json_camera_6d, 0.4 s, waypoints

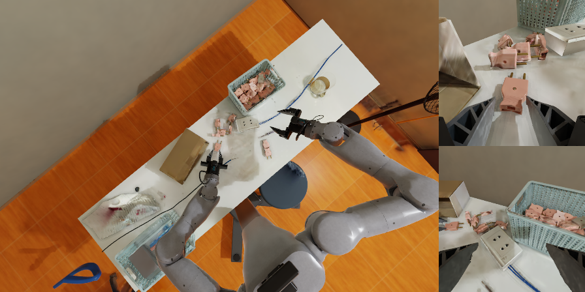R 263 -124 939, -73 -34 59, 47 -88 7, 78. L -18 32 1112, 11 -83 55, 99 13 1, 35. Camera 1129, 1 -6 -100
{"right": {"position": [0.263, -0.124, 0.939], "rotation": [-0.497, -0.330, -0.803, 0.466, -0.882, 0.074], "gripper": 0.078}, "left": {"position": [-0.018, 0.032, 1.112], "rotation": [0.083, -0.544, -0.835, 0.991, 0.135, 0.010], "gripper": 0.035}}

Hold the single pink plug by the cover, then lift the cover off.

{"right": {"position": [0.263, -0.124, 0.939], "rotation": [-0.497, -0.330, -0.803, 0.466, -0.882, 0.074], "gripper": 0.078}, "left": {"position": [-0.017, 0.033, 1.113], "rotation": [0.076, -0.544, -0.836, 0.992, 0.129, 0.006], "gripper": 0.016}}
